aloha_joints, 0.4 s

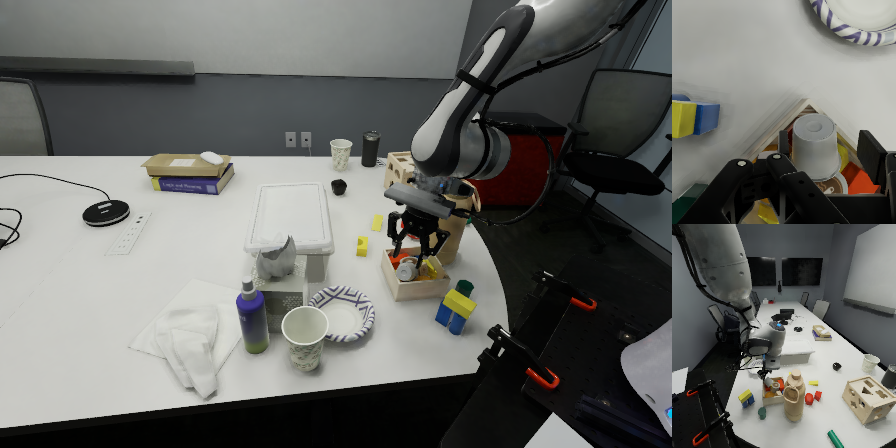R joints -31 33 20 -137 11 162 56, 453 -25 112, -5 27 -96, 99 15 0, 54. Camera 178 515 605, 56 -60 -57, -71 -71 4
[-0.534, 0.578, 0.355, -2.391, 0.191, 2.835, 0.976, 0.61]

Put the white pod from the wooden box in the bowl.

[-0.538, 0.567, 0.368, -2.398, 0.218, 2.830, 0.969, 0.61]
